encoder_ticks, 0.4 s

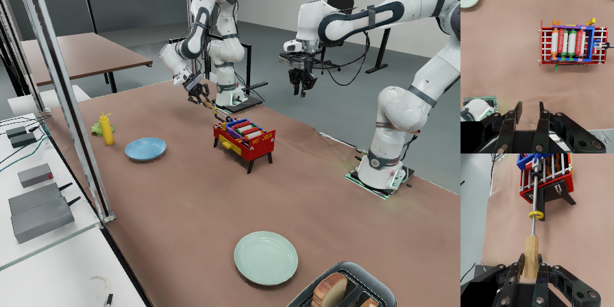R joints 13 -7 4 -148 32 115 -86, 292 -324 161, -45 36 -82, 87 -4 -49, 25. L joints -44 -34 -18 -141 -12 108 -52, 154 178 339, 0 0 -100, -5 -100 0, 32. Camera 1126 908 806, -53 -65 -55, -78 63 0
2193,1964,2090,369,2413,3361,1071,25,1542,1661,1845,445,1913,3277,1452,32

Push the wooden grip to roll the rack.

2208,2005,2104,396,2442,3374,1089,0,1542,1661,1845,445,1913,3277,1452,31
